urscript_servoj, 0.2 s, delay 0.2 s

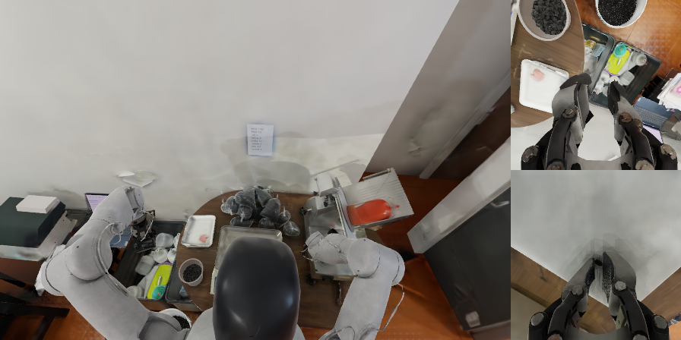R joints 48 -72 -82 -104 126 30 -16, 444 -338 118, 26 -31 -91, -76 -64 1, 8. L joints -70 -51 96 -82 115 -13 78, 349 460 297, -24 -12 -96, -46 89 0, 18. Camera -42 -8 1214, 69 4 -72, 8 -100 2
servoj([0.8381, -1.2644, -1.4263, -1.8159, 2.2026, 0.5201, -0.2866]) # right
rq_move(238) # right
servoj([-1.2166, -0.8857, 1.6716, -1.4303, 2.0041, -0.2257, 1.3584]) # left
rq_move(216) # left

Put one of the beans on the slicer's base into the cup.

servoj([0.9835, -1.3173, -1.3646, -1.8913, 2.3074, 0.6131, -0.2936]) # right
rq_move(255) # right
rq_move(214) # left
